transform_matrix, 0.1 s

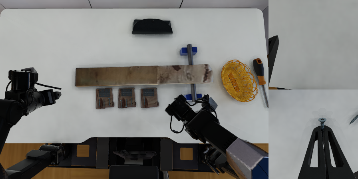R 162 -210 47, 15 -16 -98, -74 -67 0, 5. L 221 328 121, 25 5 -97, 21 -98 0, 94. Camera 151 2 840, 14 1 -99, 3 -100 0
right matrix: 0.653 -0.743 0.146 0.162 -0.727 -0.669 -0.157 -0.210 0.214 -0.003 -0.977 0.047; gripper: 0.005
left matrix: 0.946 0.206 0.252 0.221 0.200 -0.979 0.051 0.328 0.257 0.002 -0.966 0.121; gripper: 0.094

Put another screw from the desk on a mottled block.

right matrix: 0.753 -0.636 0.168 0.172 -0.622 -0.772 -0.132 -0.186 0.214 -0.005 -0.977 0.052; gripper: 0.000
left matrix: 0.946 0.206 0.251 0.221 0.200 -0.979 0.052 0.328 0.257 0.001 -0.967 0.121; gripper: 0.095
